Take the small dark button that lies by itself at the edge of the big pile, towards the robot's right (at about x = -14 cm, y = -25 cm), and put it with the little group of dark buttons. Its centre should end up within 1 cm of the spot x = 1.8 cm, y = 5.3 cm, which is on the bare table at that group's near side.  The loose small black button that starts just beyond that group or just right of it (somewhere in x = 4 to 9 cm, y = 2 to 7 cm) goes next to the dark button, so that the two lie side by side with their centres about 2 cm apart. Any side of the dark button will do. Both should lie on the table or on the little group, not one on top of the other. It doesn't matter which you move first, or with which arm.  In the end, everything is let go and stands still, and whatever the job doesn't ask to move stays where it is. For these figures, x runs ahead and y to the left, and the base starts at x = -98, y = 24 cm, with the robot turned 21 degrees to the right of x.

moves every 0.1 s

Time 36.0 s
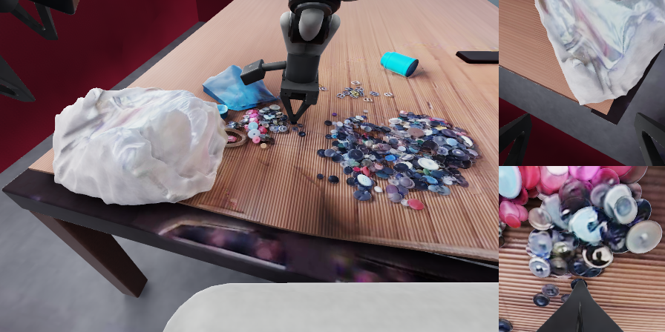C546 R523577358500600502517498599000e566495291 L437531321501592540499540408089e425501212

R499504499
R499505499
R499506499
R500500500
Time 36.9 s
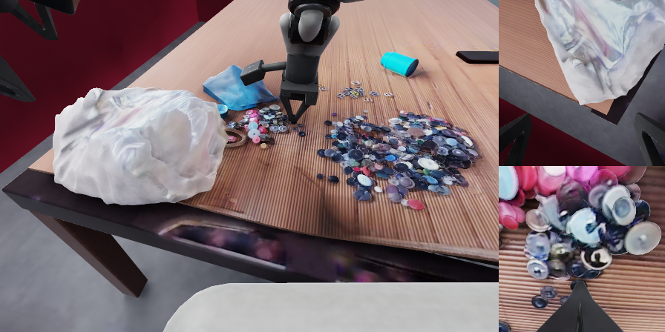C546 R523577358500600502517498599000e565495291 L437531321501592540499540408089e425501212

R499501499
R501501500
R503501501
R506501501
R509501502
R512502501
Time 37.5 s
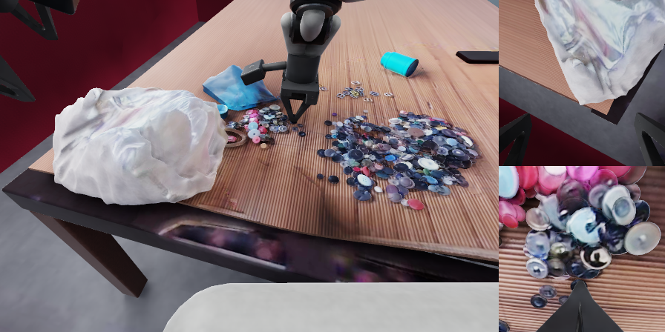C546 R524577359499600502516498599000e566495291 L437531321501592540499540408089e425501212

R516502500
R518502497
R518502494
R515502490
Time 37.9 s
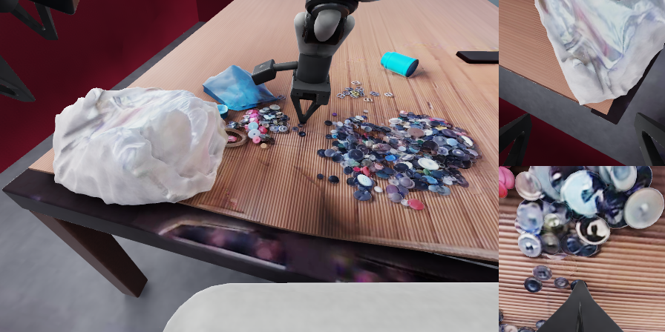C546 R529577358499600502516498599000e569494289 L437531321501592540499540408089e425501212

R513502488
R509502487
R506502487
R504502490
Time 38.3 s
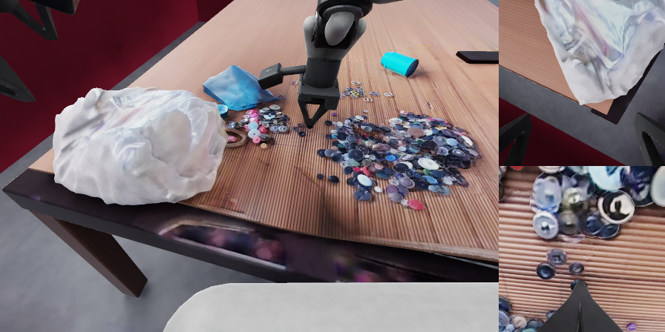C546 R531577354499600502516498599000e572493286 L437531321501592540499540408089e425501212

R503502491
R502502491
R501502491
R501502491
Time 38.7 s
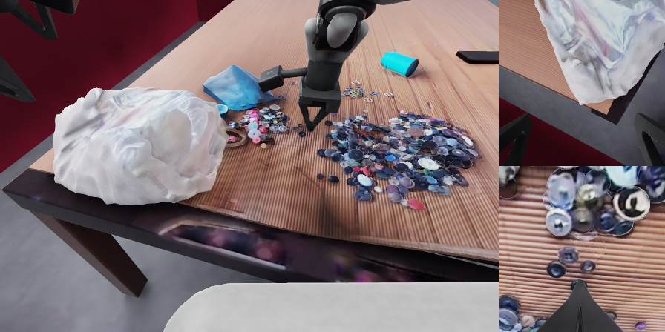C546 R531578352499600502516498599000e573492286 L437531321501592540499540408089e425501212

R501502491
R501501492
R502501494
R502501494
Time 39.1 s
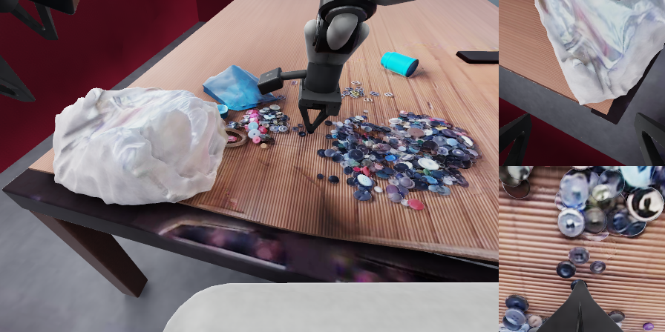C546 R531578350499600502516498599000e574492285 L437531321501592540499540408089e425501212

R502501495
R502501496
R502501497
R502501497
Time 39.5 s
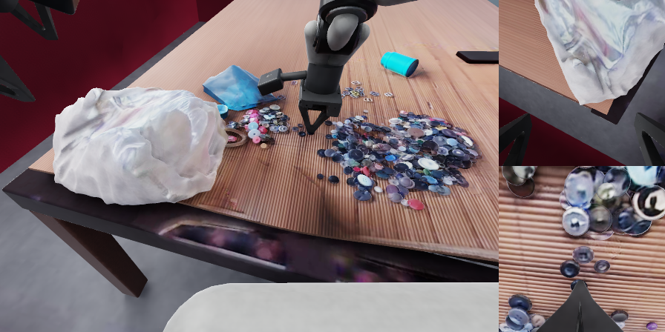C546 R531578350500600502516498599000e574492285 L437531321501592540499540408089e425501212

R501501498
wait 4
R501496500
R501491500
R501482501
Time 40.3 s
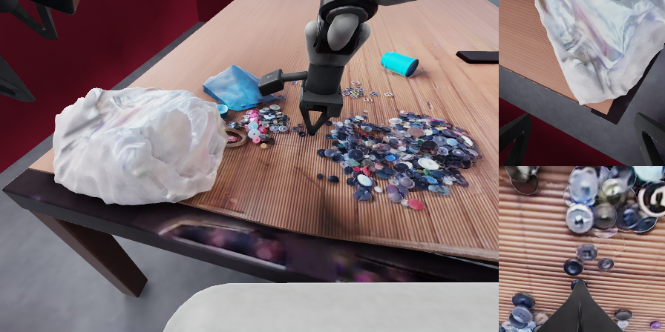C546 R531577348500600500517500599000e574491284 L437531321501592540499540408089e425501212

R500476502
R499466505
R500462506503500501500
R500462507504500501500
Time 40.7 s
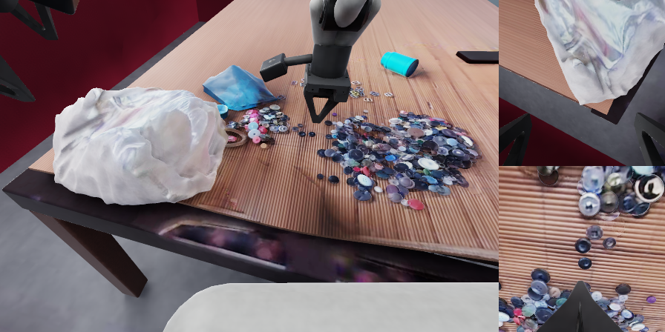C546 R532569347501600498517501599000e573488280 L437531321501592540499540408089e425501212

R499465507503500501500
R497474506
R497479506
R496486505
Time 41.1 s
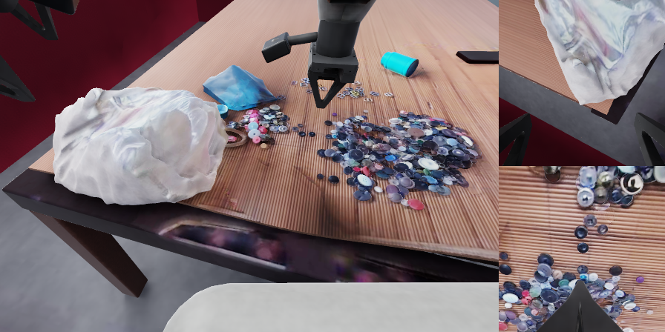C546 R532562347501600499518501598000e572485277 L437531321501592540499540408089e425501212

R497489506
R497491505
R497491505
R496492505
R496492505
R496492505
R497491505
R497491505
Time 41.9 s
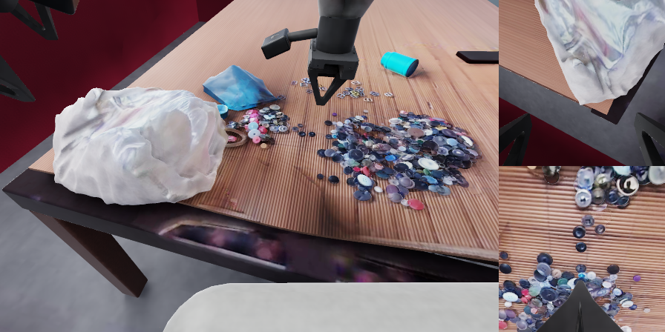C546 R532561348500600499517500598000e572485277 L437531321501592540499540408089e425501212

R498494504
R498495503
R498495503
R498495503
R498495503
R498495503
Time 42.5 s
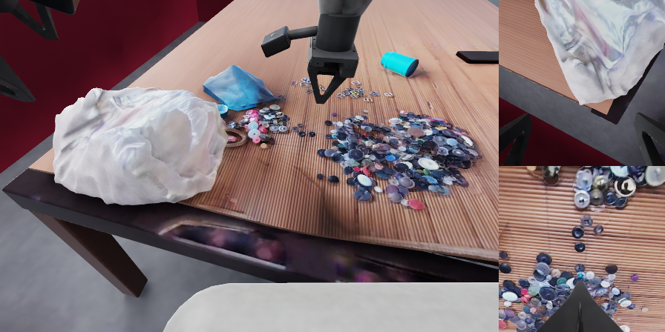C546 R532560348500600500517500599000e572485277 L437531321501592540499540408089e425501212

R498496502
R499498501
hold
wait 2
R500499500500500500540
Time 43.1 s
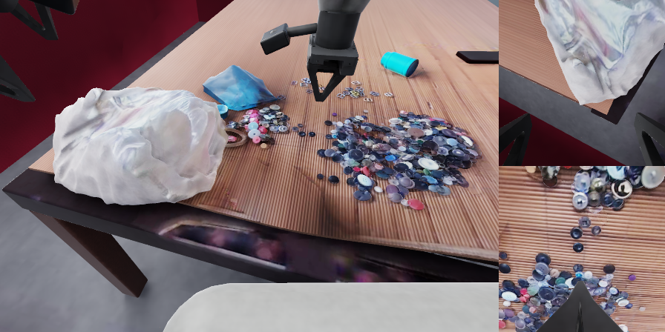C546 R532559349500600501517500599005e572485277 L437531321501592540499540408089e425501212

R500500500500500500540
R500500500500500500535
R500500500500500500514
hold
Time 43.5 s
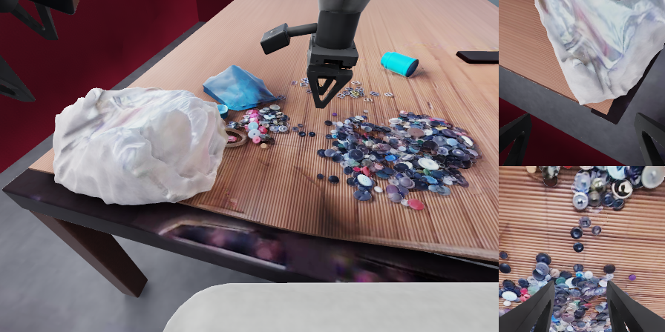C546 R532559349500600500517500599043e572485277 L437531321501592540499540408089e425501212

hold
hold
hold
hold
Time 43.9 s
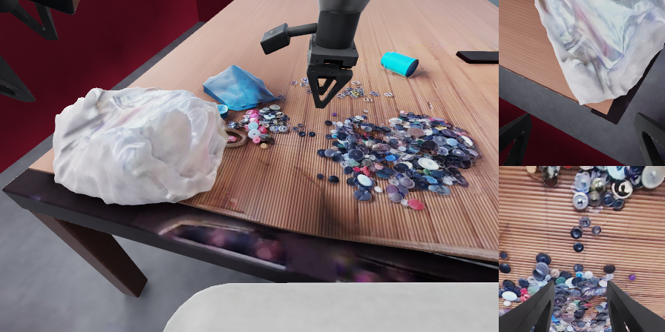C546 R532559349500600500517500599043e572485277 L437531321501592540499540408089e425501212

hold
hold
hold
hold
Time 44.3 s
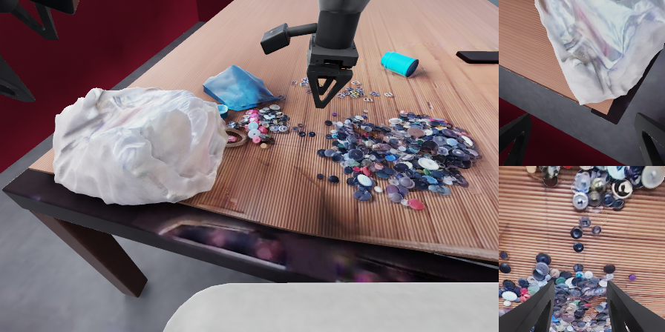C546 R532559349500600500517500599043e572485277 L437531321501592540499540408089e425501212

hold
hold
hold
hold
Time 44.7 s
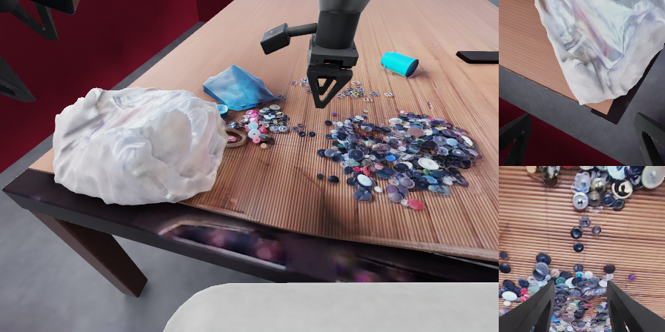C546 R532559349500600500517500599043e572485277 L437531321501592540499540408089e425501212

done
